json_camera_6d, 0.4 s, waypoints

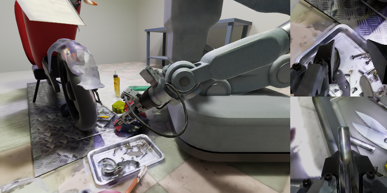R 14 -25 1383, -60 65 46, 41 -24 88, 15. L -102 97 562, -70 52 49, 28 -43 86, 38. Camera 497, 0 -94 -33
{"right": {"position": [0.014, -0.025, 1.383], "rotation": [-0.687, -0.716, 0.122, 0.408, -0.240, 0.881], "gripper": 0.015}, "left": {"position": [-0.102, 0.097, 0.562], "rotation": [-0.654, -0.739, -0.160, 0.277, -0.431, 0.859], "gripper": 0.038}}

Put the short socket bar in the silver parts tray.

{"right": {"position": [-0.028, -0.023, 1.229], "rotation": [-0.760, -0.633, 0.150, 0.152, 0.051, 0.987], "gripper": 0.000}, "left": {"position": [-0.096, 0.053, 0.694], "rotation": [-0.784, -0.564, -0.259, 0.273, -0.688, 0.672], "gripper": 0.034}}
